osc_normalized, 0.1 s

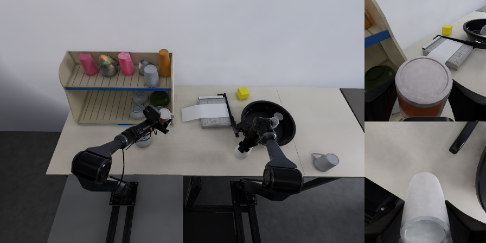R 196 -314 146, -4 4 -100, 59 -81 -6, 59. L 343 104 205, 70 -58 -41, -68 -72 -15, 69. Camera -181 33 1017, 52 -2 -86, -1 -100 2

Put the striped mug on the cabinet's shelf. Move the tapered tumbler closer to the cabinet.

[0.026, 0.073, 0.004, 0.003, 0.003, 0.013, 0.64, 0.040, 0.062, 0.054, -0.002, -0.001, 0.086, 0.44]
